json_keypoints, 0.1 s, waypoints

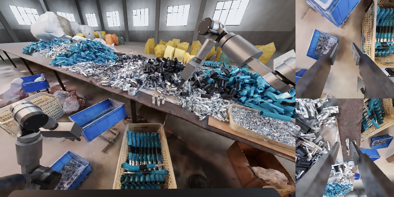R 689 -207 162, 21 28 -94, -78 62 1, 23. L 473 395 -56, 28 0 -96, 0 -100 0, 27. Base. Camera 137 0 448, 83 -1 -56, -1 -100 1
{"right": {"points": [664.0, -239.7, 275.0, 705.7, -220.1, 162.1, 671.9, -193.2, 162.6]}, "left": {"points": [439.6, 394.8, 59.1, 473.1, 371.0, -56.1, 473.2, 418.4, -56.1]}, "base": [0.0, 0.0, 0.000]}

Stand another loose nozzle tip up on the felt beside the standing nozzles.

{"right": {"points": [636.2, -269.9, 190.8, 653.3, -304.7, 75.1, 625.1, -271.6, 69.3]}, "left": {"points": [439.4, 394.6, 58.1, 473.6, 370.2, -56.9, 473.6, 418.7, -56.9]}}
